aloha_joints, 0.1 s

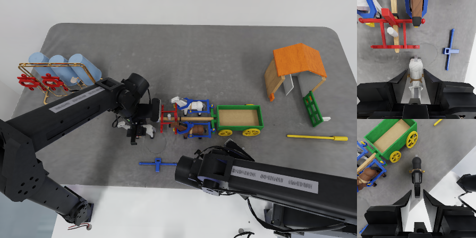R joints 73 84 58 -74 23 119, 128 -137 99, 30 -29 -91, -70 -71 0, 28. L joints -27 99 69 -53 8 60, 276 127 61, 0 -17 -99, -100 -3 0, 39. Camera 3 -16 717, 43 3 -90, 3 -100 -2
[-0.478, 1.729, 1.196, -0.933, 0.144, 1.051, 0.42, 1.268, 1.474, 1.016, -1.297, 0.400, 2.077, 0.30]

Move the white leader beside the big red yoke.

[-0.483, 1.736, 1.193, -0.924, 0.141, 1.047, 0.43, 1.262, 1.474, 1.008, -1.284, 0.402, 2.064, 0.30]
